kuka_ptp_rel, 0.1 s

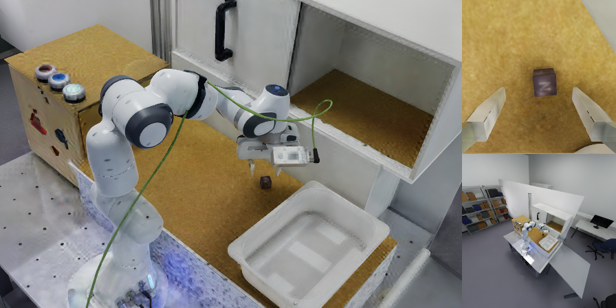R joints -3 -7 -11 -133 -2 126 -17, 473 -125 63, 0 1 -100, 76 -64 0, 80. Camera -566 -824 1199, 59 48 -65, 67 -74 6

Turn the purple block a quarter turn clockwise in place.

PTP_REL {A1 -0.09, A2 0.08, A3 0.09, A4 0.06, A5 0.02, A6 0.02, A7 -0.02}
